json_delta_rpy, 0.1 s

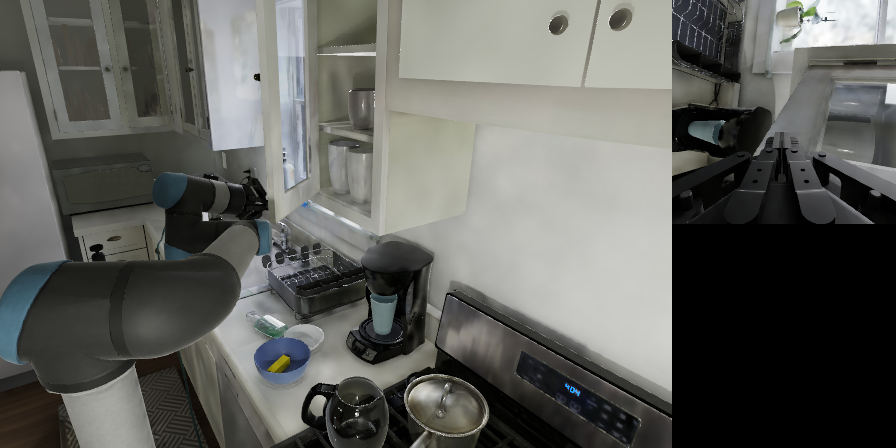R 490 -299 543, 29 -89 -35, 12 -33 94, 1. Camera -487 102 882, 79 -49 -35, -53 -85 0

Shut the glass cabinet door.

{"arm": {"position": {"x": -3.3, "y": -3.3, "z": -0.3}, "rotation": {"roll": -0.2, "pitch": -0.1, "yaw": -0.2}, "grip": 0.00}}
